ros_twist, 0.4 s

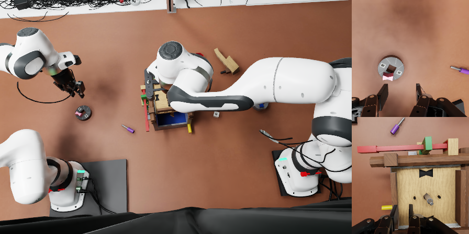R 265 36 242, 1 4 -100, 100 5 1, 22. L 349 464 169, -24 -12 -96, -28 -94 19, 48. Camera -165 28 1171, 35 -1 -94, -6 -100 -1

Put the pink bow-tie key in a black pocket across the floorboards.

right_twist: {linear: {x: 0.042, y: -0.097, z: 0.047}, angular: {x: 0.13, y: 0.10, z: -0.24}}
right_gripper: {position: 0.022}
left_twist: {linear: {x: -0.036, y: 0.042, z: -0.092}, angular: {x: 0.21, y: 0.00, z: -0.22}}
left_gripper: {position: 0.048}
